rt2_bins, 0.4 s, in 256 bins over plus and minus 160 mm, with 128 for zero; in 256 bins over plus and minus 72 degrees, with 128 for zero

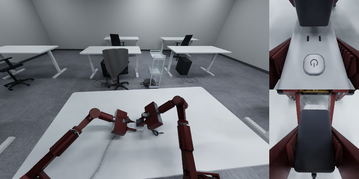R 590 -39 67, -2 70 -72, 100 3 0, 30. L 590 -2 18, 1 -85 -53, -100 -1 0, 50. Base. Camera 219 1 639, 80 -1 -60, 0 -100 1

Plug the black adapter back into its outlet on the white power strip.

0 128 127 120 127 128 128 255 128 128 128 128 128 128 232 128 128 128
